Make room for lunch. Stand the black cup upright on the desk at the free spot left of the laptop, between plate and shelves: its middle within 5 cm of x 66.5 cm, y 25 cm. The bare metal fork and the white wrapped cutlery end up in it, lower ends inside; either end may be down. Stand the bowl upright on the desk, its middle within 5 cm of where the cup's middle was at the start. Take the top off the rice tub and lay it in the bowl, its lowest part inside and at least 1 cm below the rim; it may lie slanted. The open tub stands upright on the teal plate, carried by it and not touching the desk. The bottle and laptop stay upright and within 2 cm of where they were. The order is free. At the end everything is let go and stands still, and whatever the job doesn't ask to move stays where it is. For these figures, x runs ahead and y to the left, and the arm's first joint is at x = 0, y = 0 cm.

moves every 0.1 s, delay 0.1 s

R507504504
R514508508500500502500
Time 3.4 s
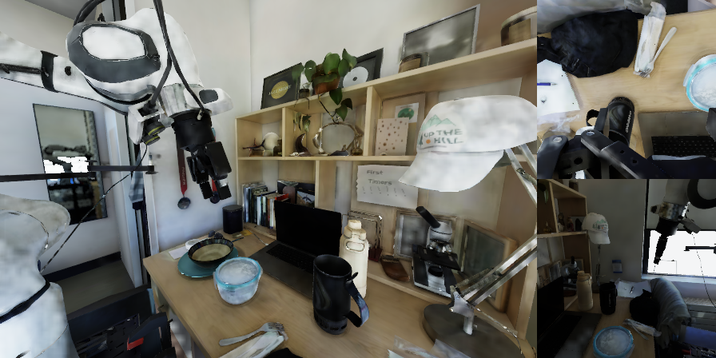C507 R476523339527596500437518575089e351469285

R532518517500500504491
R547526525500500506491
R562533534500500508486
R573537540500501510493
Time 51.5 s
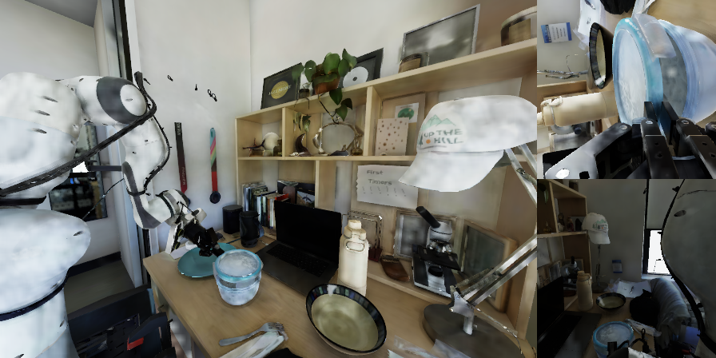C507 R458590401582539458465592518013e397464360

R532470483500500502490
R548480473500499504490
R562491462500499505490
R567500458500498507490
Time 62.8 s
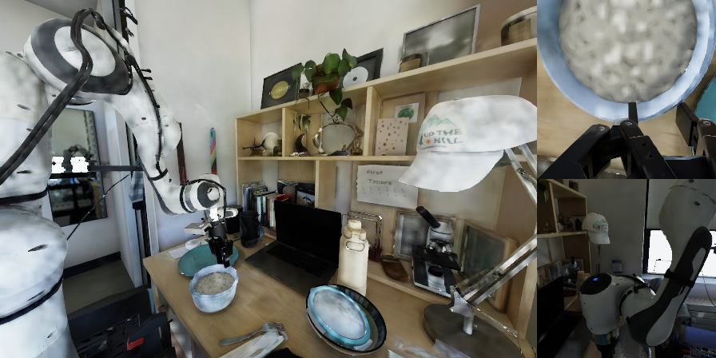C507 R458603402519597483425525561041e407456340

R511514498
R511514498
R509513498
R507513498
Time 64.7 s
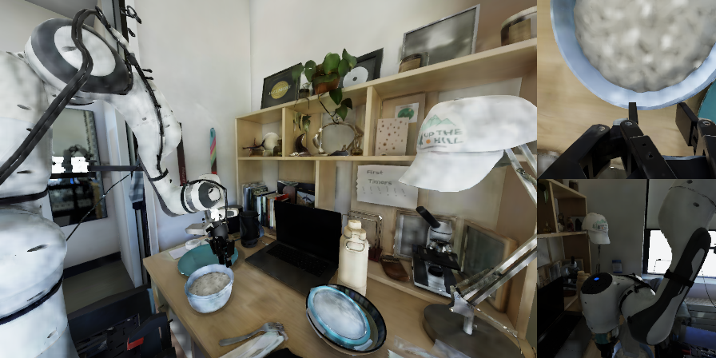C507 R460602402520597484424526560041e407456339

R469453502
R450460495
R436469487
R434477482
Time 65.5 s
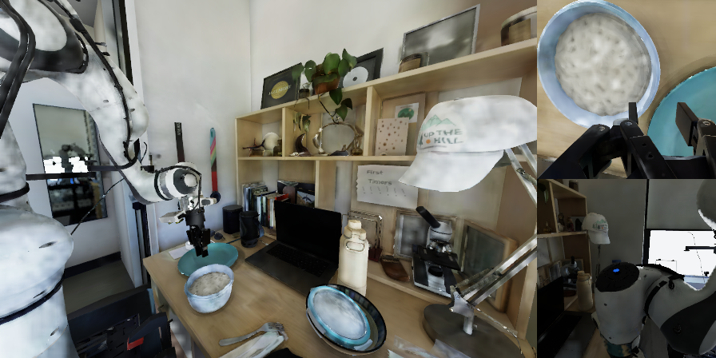C507 R438591400521596483424527559041e397452325

R486488493
R490489495
R491490496
R492490497
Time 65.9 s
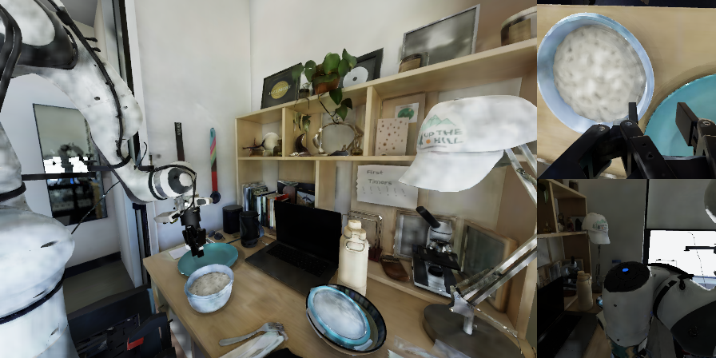C507 R435591399521596484424526559041e396451322

R492490497
R493490498
R495492498
R497496499
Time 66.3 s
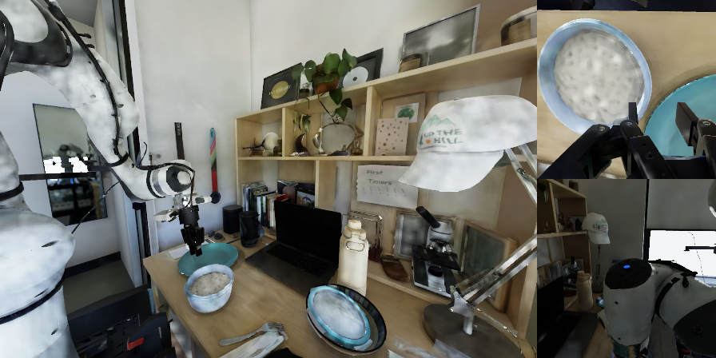C507 R434589398520597483425526560041e395451320

hold
hold
R500502500
R501502501
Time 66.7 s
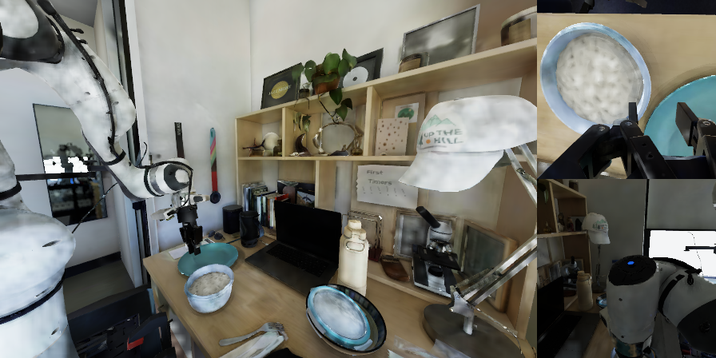C507 R433588398520597484425526561041e394451319

R501502501
R501501501
R501501501
R501501501
R501501501
R501501501
R503509500
R505517498
R508529497
R512538496
R515543495
R515544495
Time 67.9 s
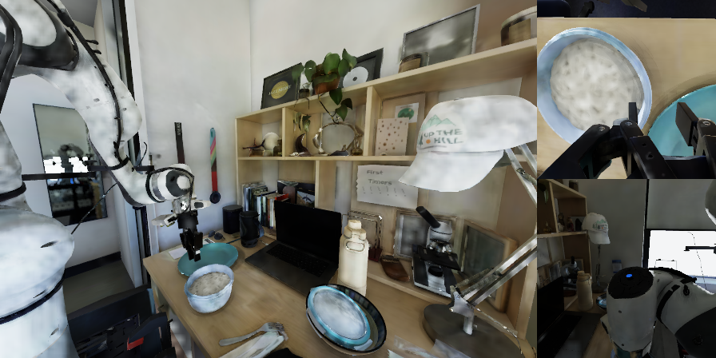C507 R434594396519596482425526561041e396451323

R513537497
R510529499
R508518501
R507509503
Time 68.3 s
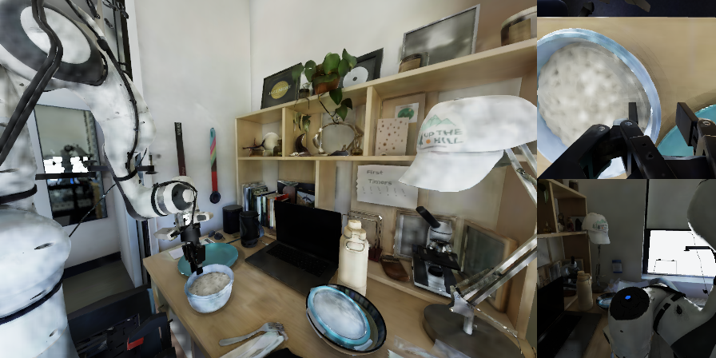C507 R436605394519596481425527561041e400453332

R507503504502499499500
R507501505503498499500
R507501505503498499500
R507501505503498499500
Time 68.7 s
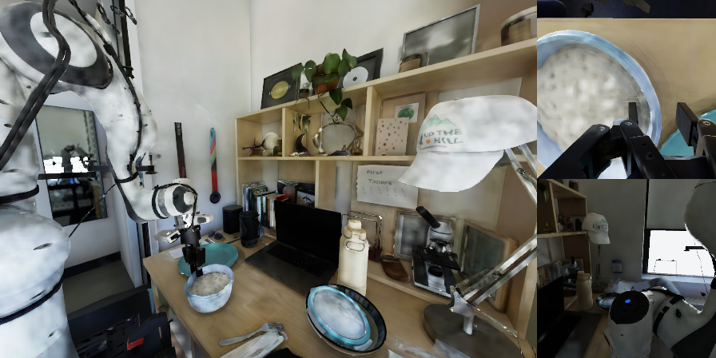C507 R436606394519596481425526561041e401453334

R506501503
R503501501
hold
hold
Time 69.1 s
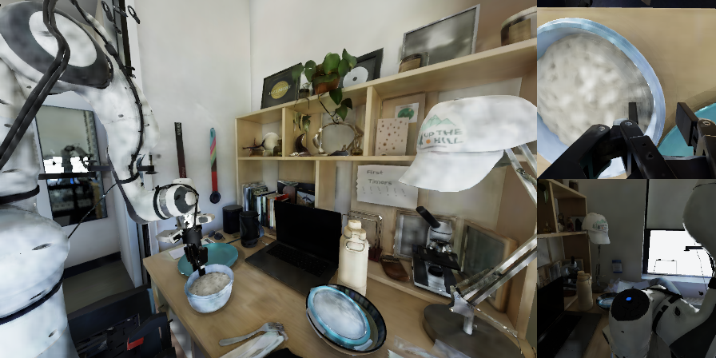C507 R438606395520597484425526560041e402453334

hold
hold
R499500499500501500460
R499500499500501500460
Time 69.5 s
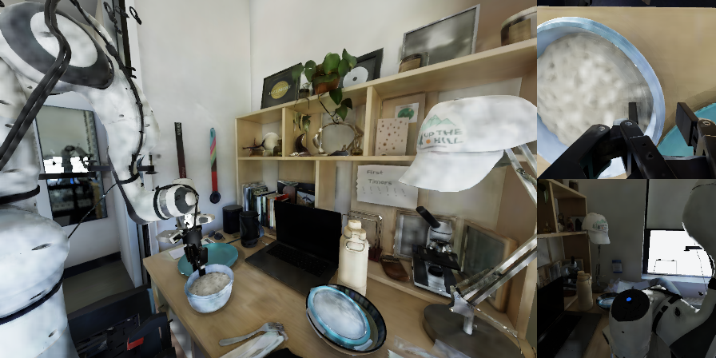C507 R438606395520597484425526560039e402453334

R499500499500500500463
R499500499499500500473
R500500499500500500484
R500500500500500500488
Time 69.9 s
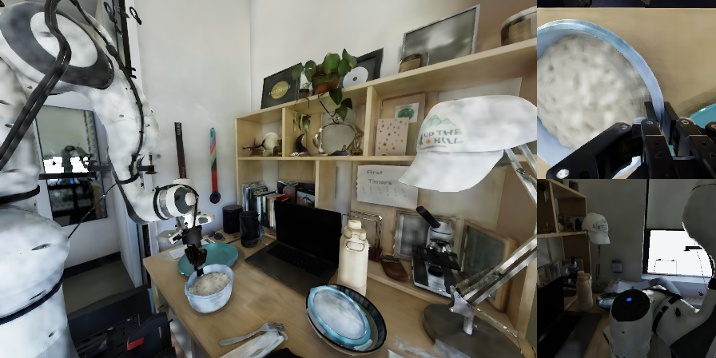C507 R438606395520597484425526561012e402453334

R500500500499500500488
R500500500499500500488
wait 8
R500491500
R500483500
R499466503
R497449506
R491445523
R485446538
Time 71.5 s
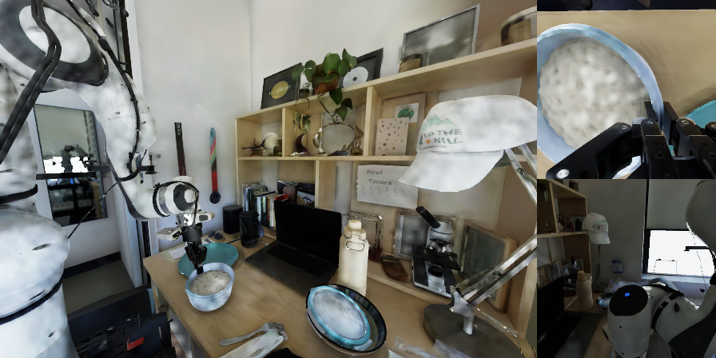C507 R438602395519597483426526562013e400453332

R477460558
R471474571
R469484580
R468493586
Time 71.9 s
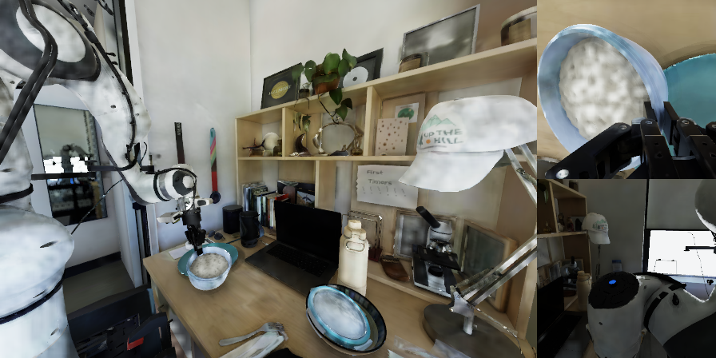C507 R432593410521597486425525561013e398453332

R469497586497501501490
R470499584497501501490
R474498574497502501490
R477496564497502501490
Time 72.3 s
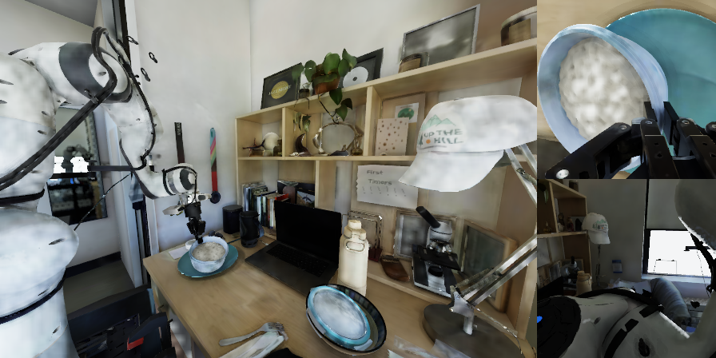C507 R423594433521597487424525560013e400458347

R482493547497502501490
R486490535497502501490
R490487521497502500490
R492485512497501500490
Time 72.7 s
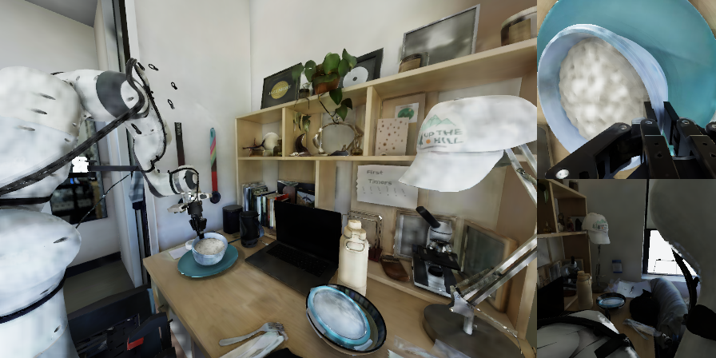C507 R419597446521597486424525560013e401463357

R493485506497501500490
R493485503497501500490
R493485502497501501490
R493485503
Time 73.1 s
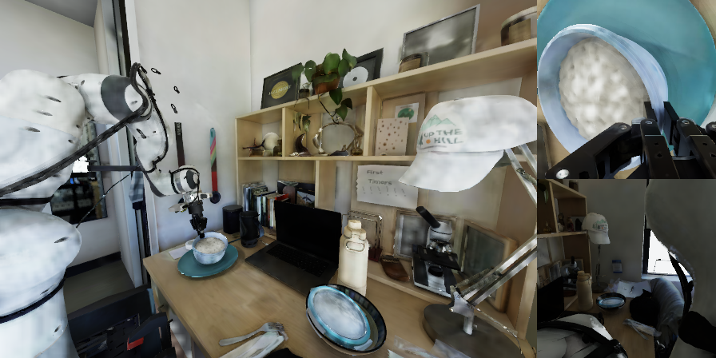C507 R419596448521597486425525561013e401464359

R493486502
R495490500
R498495497
R501498496
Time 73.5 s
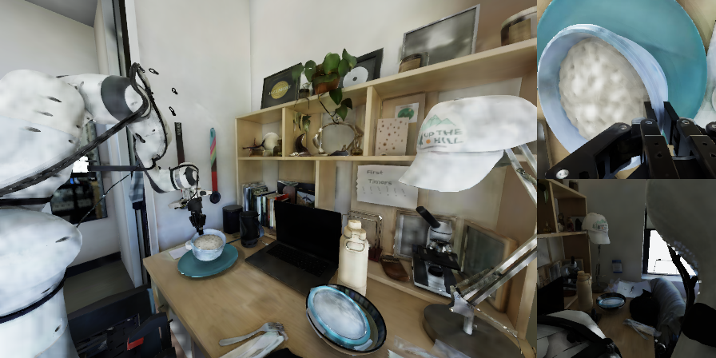C507 R417593449520597484425526561013e400464359

R502499496
R502499497
R502499498
R502499498
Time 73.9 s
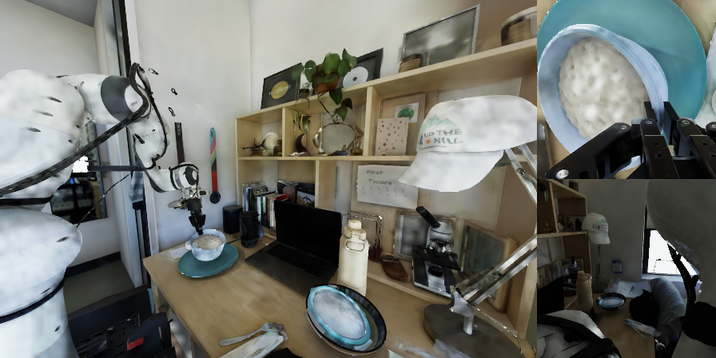C507 R417593449520596483425526561013e400464359

R502499498
R502499498
R502499498
R501500498
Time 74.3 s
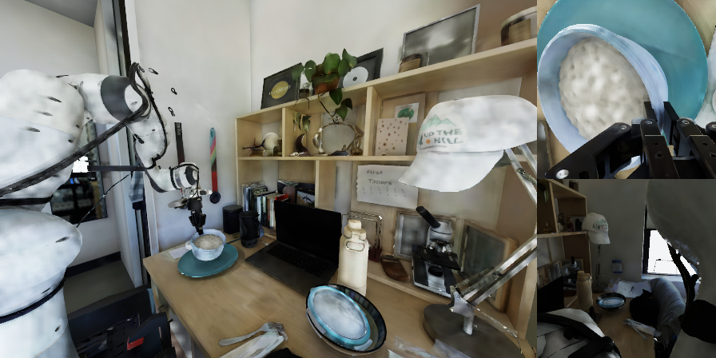C507 R417593449520597483425526560013e400464359

R500500498
R499501498
hold
hold
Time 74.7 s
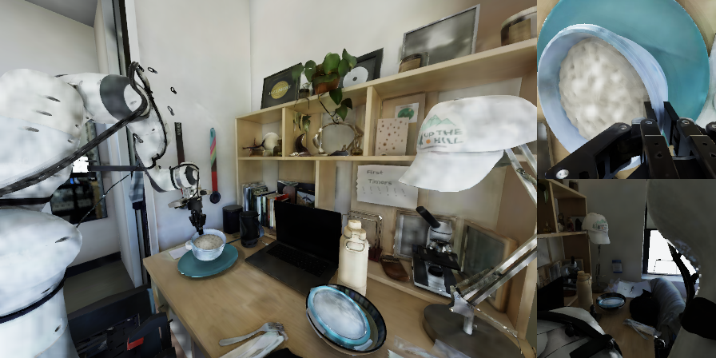C507 R417593448520596483425526560013e400464359

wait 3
R501508500
R503516499
R504524499
R505531501
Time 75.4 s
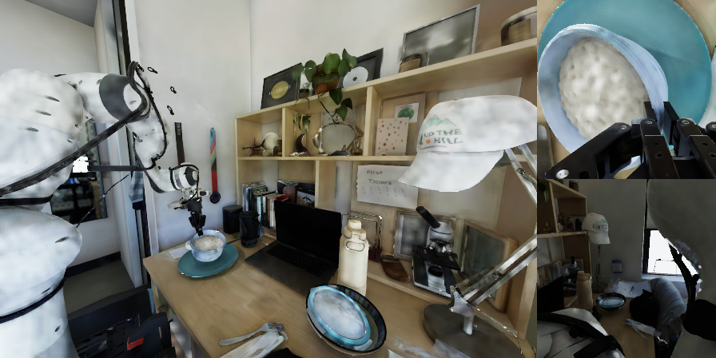C507 R417594447520596482425526560013e400464359

R503532505
R502530508
R501527509
R500529509
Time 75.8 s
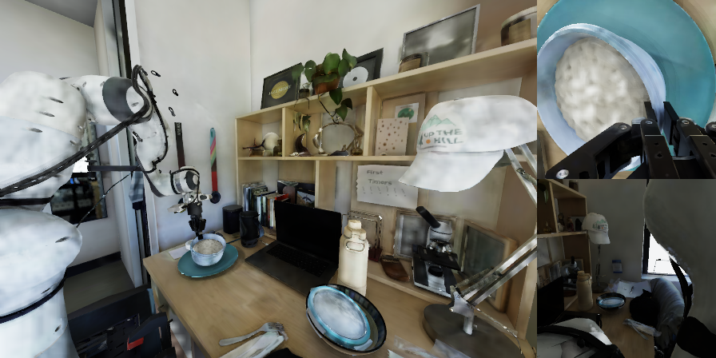C507 R417598446519597483424525560013e401465360

R501528509
R502526508
R503523507
R504521507
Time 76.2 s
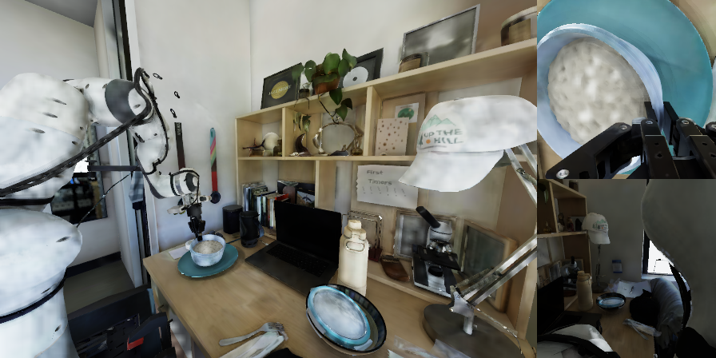C507 R416600447518597483424525560013e401465361

R504520507
R504519508
R504518507
R503514506
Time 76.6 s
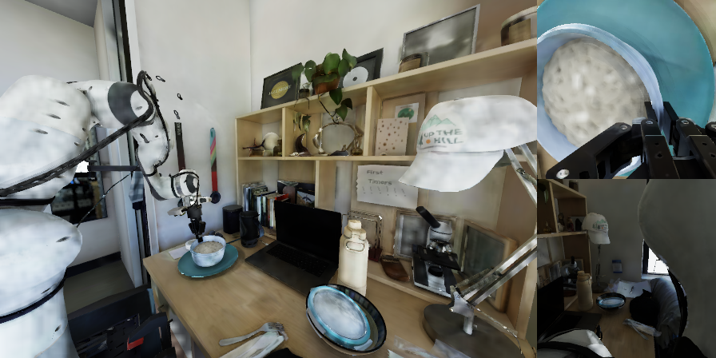C507 R417602447519597483425526560012e401466363

R502508504
R501503502
R501502500
R500502499
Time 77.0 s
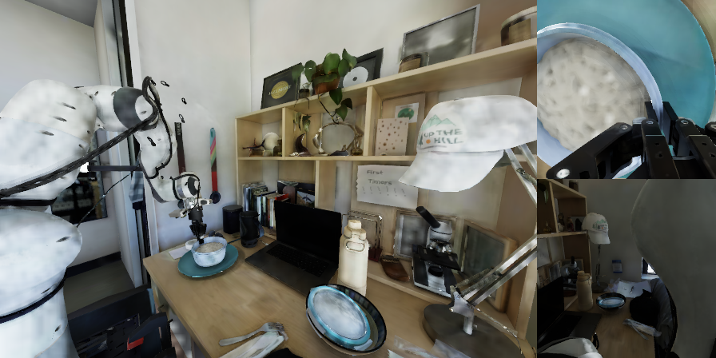C507 R417605449520597483425526561012e402468365

R500502499
R500502499
R500502499
R500502499
R500502499
R500502499
R500502499
R500502499
R500502499500500500524
R500502499500500500524
R500502499500500500523
R497499500500500500514
